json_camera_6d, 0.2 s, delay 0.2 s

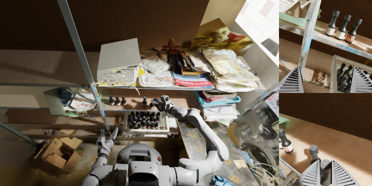R 122 66 1142, -47 -23 85, 84 -41 35, 25. L -248 313 1109, 1 -50 87, 96 -25 -16, 118. Camera 1075, 3 -62 -79
{"right": {"position": [0.122, 0.066, 1.142], "rotation": [-0.269, -0.885, -0.380, 0.842, -0.408, 0.353], "gripper": 0.025}, "left": {"position": [-0.248, 0.313, 1.109], "rotation": [-0.294, -0.831, -0.472, 0.956, -0.249, -0.158], "gripper": 0.118}}

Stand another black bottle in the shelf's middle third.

{"right": {"position": [0.121, 0.051, 1.159], "rotation": [-0.262, -0.885, -0.384, 0.849, -0.401, 0.345], "gripper": 0.015}, "left": {"position": [-0.248, 0.313, 1.109], "rotation": [-0.294, -0.831, -0.472, 0.956, -0.249, -0.158], "gripper": 0.119}}
